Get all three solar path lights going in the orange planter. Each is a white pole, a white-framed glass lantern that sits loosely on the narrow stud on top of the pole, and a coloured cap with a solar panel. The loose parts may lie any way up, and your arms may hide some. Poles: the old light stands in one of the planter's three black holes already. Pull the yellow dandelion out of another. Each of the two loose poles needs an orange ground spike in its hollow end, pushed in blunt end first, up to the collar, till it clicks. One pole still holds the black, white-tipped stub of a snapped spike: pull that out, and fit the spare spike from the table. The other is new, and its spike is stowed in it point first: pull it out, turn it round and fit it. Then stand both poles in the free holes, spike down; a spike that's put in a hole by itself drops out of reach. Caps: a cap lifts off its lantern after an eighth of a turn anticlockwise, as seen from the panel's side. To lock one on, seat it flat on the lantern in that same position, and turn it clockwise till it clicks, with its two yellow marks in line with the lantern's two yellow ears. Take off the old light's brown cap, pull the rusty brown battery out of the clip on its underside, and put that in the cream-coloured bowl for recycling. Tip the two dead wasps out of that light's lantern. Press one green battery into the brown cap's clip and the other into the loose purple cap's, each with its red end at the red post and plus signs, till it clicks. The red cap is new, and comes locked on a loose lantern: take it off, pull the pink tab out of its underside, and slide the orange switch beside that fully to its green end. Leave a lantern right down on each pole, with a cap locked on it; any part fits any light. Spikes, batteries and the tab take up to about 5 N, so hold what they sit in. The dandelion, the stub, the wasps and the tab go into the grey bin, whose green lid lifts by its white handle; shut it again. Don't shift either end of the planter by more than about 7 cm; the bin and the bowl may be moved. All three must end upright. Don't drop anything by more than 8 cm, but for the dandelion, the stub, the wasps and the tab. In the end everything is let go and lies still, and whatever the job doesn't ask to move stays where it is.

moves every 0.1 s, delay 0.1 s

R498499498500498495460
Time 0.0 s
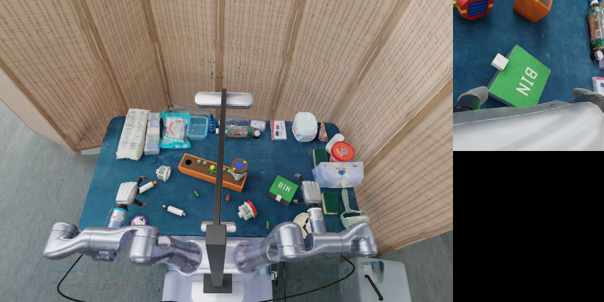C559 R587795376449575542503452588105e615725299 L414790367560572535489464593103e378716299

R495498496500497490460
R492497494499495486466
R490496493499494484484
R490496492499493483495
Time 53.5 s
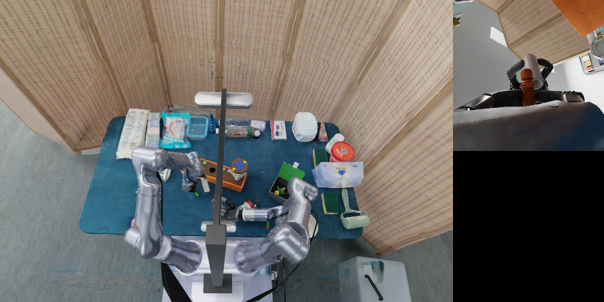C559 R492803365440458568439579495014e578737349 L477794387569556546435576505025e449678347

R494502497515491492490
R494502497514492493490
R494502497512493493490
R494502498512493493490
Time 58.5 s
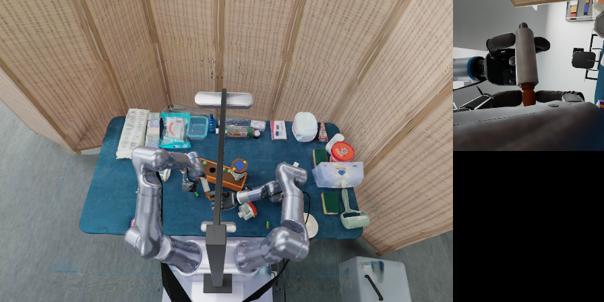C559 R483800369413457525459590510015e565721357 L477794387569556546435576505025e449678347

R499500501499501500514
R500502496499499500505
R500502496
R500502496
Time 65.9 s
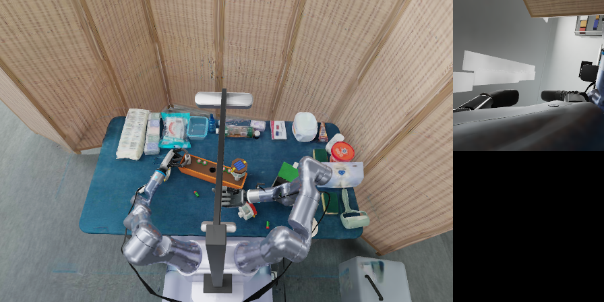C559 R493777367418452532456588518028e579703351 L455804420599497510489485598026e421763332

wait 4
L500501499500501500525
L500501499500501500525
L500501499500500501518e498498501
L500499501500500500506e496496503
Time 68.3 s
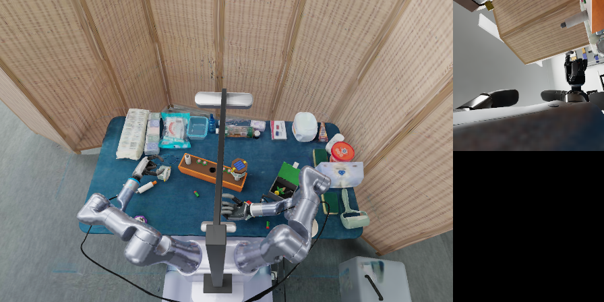C559 R500792364434465567447585493028e584719350 L425798404596519522478494597040e390732328

R506511500488508503500 L469505482496493508500
R505509500490506503500 L474505485496494506500
R505509499489507503500 L475509486496494507500
R505510499488508503500 L473514486495493509500
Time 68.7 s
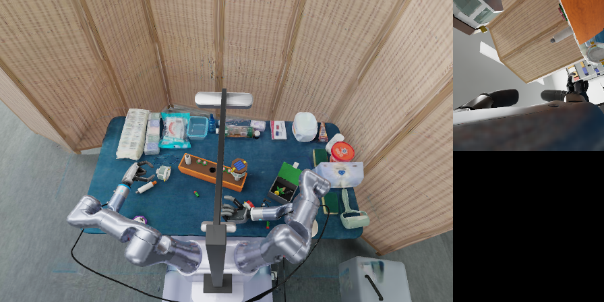C559 R502796363442473577443581486028e585723349 L414800397591529528472497596040e386726325

R504507499491506503500 L480512489496494506500
R503506500491506503500 L482513490496494506500
R504507500489507503500 L479517488496493508500
R504507500489507503500 L477519487495493508500
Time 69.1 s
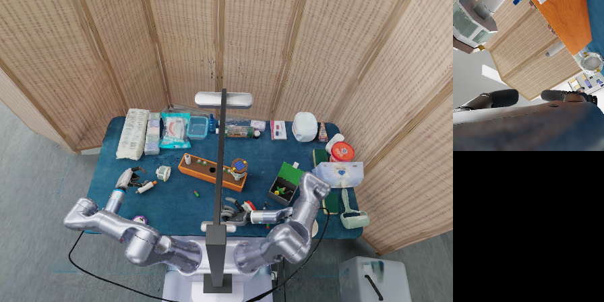C559 R503800362452485586438575478028e586726348 L405807391584543534463499593040e385725322

R503505499489507504500 L480519488495493508500
R502505500487508504500 L485518490496493507500
R502505499485509504500 L488517491496494506500
R502504500486509504500 L490515494496494506500
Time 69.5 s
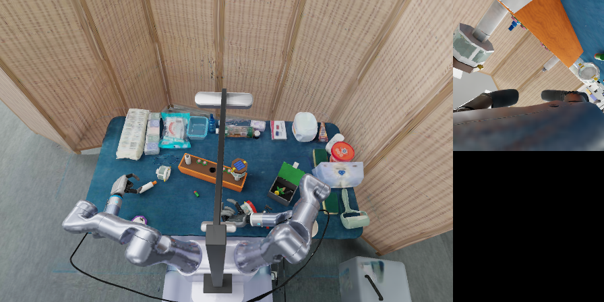C559 R505803362462500592432568472028e586728347 L396815386574556538455500589040e384726320

R502503500488508504500 L492514496496494506500
R501500501494504502500 L497507499498497503500
L499504501499498502500e499503497
R500499502 L497506501499497503500e500504497
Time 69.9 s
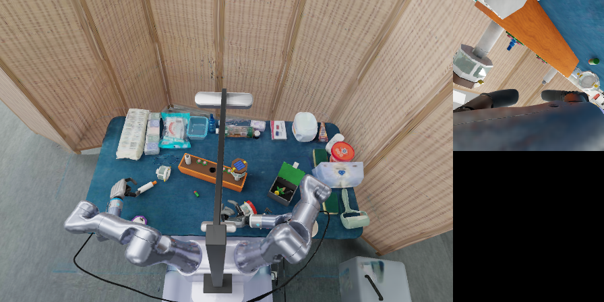C559 R505804361469511594427561469028e587729346 L393820384567563539450501587040e385727320

R500499502 L498504500499497501500
R500499502 L499503500500498501500
R500499502 L498504501500498502500
R500499502 L499502502
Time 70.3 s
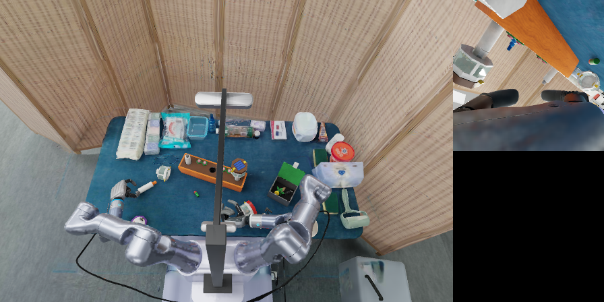C559 R505804361469511594427561469028e587729346 L392823383564566539447501585040e385728319

R500499502 L498501502500498502500
L497502501499497503500
L499504501499497502500
L499504502500498502500
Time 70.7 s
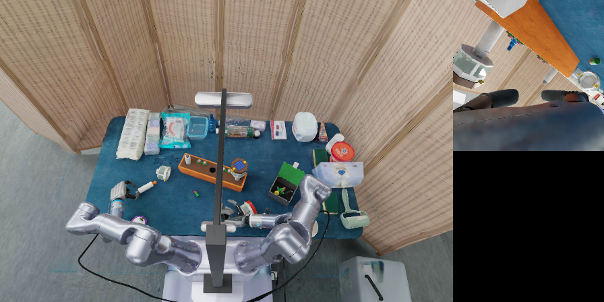C559 R505804362469511594427561469028e587729346 L391825382560569540445500583040e385730320

L500501503
L500498503
L500497503
L500498503
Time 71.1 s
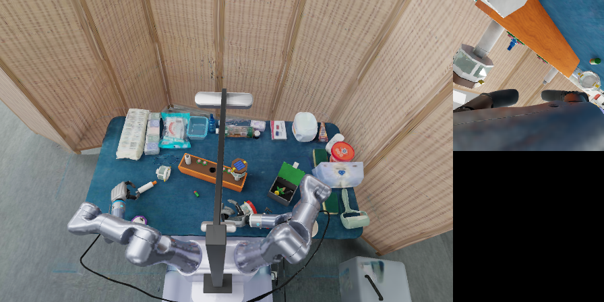C559 R505804362469511595427561469028e587729346 L391826382559570540444500583040e385731320

L500498503
L500498503
L500498503
L500498503
L500498503
L500498502
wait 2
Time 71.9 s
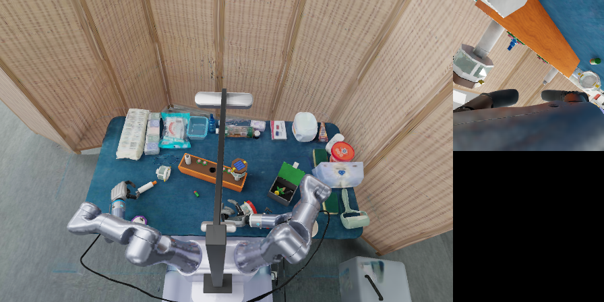C559 R505804362469511595427561469028e587729346 L391825383559570540444499583040e385731320

hold
L503504503
L505509504
L505507503
L504506502
L504507503
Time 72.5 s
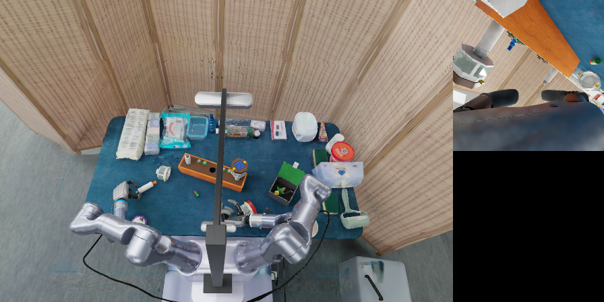C559 R505804362469511595427561469028e587729346 L392828384559570541444499583040e386733321

L505507503
L503506502
L503505502
L503506502
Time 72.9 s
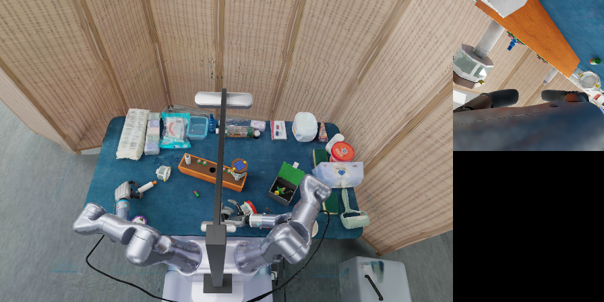C559 R505804362469511595427561469028e587729346 L394830385559570541444499583040e387736321

L504506502
L503506502
L502504501
hold
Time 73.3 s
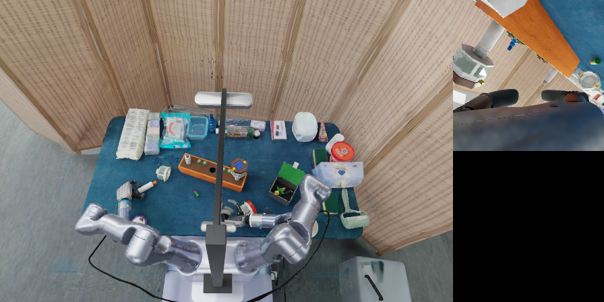C559 R505804362469511595427561469028e587729346 L395832385559570541444499583040e388737322

hold
hold
L500500500500500499460
L500500500500500499460
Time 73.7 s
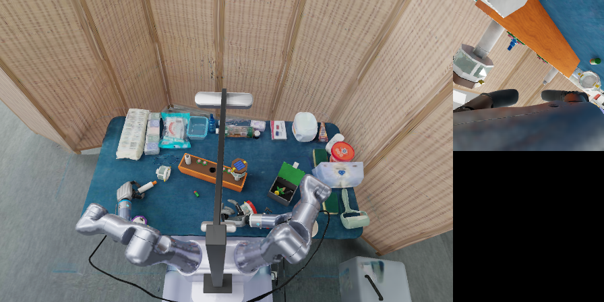C559 R505804362469511595427561469028e587729346 L395832385559570541444499583032e388738322

L500500500500500500481
L500500500500500501481
L500500500500500500481
hold
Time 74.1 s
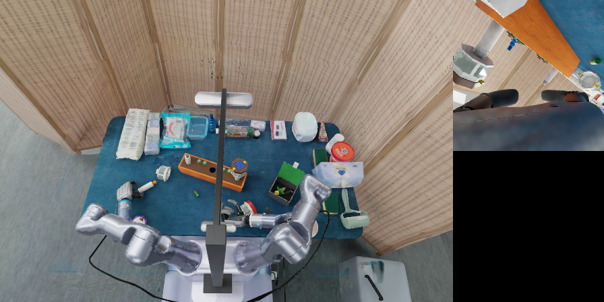C559 R505804362469511595427561469028e587729346 L395832386559570541444499583025e388738322

hold
hold
hold
L500488500
L500476500
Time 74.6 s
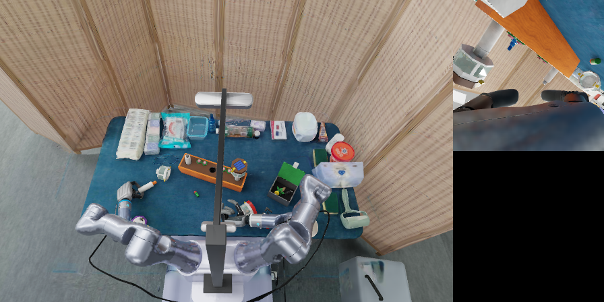C559 R505804362469511595427561469028e587729346 L395832385559570540444500583025e388736322

L504459509500501502490
L509449515499502503490
L515443521500503503490
L516445522499503503490
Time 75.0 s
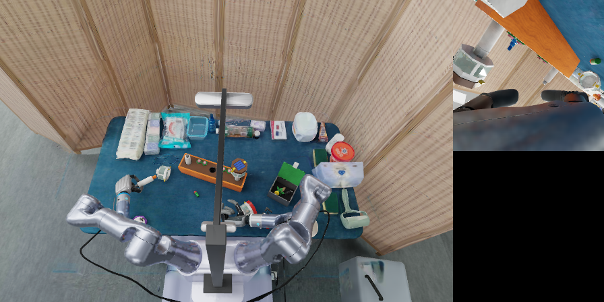C559 R505804362469511595427561469028e587729346 L398816389558572538446500584025e387721325

L517446522499503503490
L517445522499503503490
L525451524497505504490
L534457526497506506490
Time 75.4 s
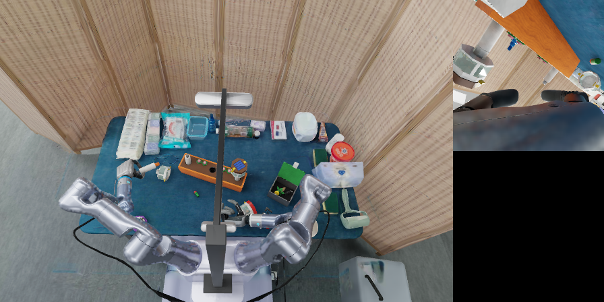C559 R505804362469511595427561469028e587729346 L404795397555577533449499586025e391701330

L539473523497507505490
L537488519496507504490
L534496516496506504490
L523495512498504503490
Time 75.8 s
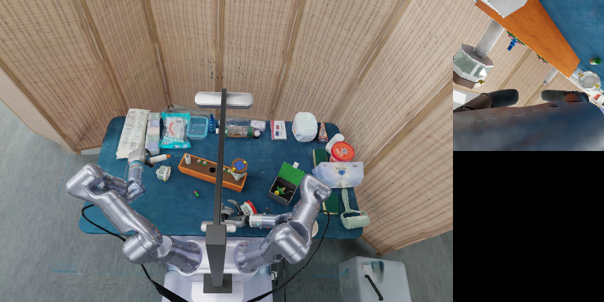C559 R505804362469511595427561469028e587729346 L416787405552582524456501590025e400689336

L525498508498505503490
L530500508496506504490
L538500509496508505490
L525499506497505503490
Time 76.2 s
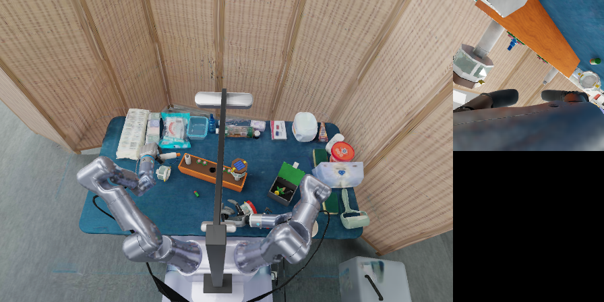C559 R505804362469511595427561469028e587729346 L429786409548586516465503593025e408687341

L525500501497505503490
L529500499496507505490
L538499499496509505490
L524499499497505503490
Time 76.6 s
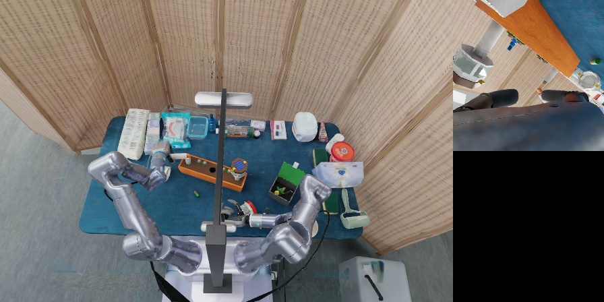C559 R505804362469511595427561469028e587729346 L442785410543590506473506596025e417684345

L524500496497505503490
L529501493496507505490
L537500492495509505490
L534499489495509506490
